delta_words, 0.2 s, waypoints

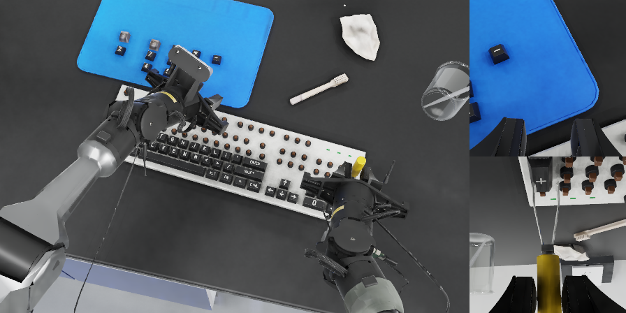R 194 879 316, 23 61 76, -96 0 29, 13. L -51 917 477, 44 70 56, 77 2 -63, 24. Camera 990, 0 93 36, 100 0 0

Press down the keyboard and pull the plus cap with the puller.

R right 0 close 13 L right 24 up 7 near 32 cw 11 tipright 1 close 15
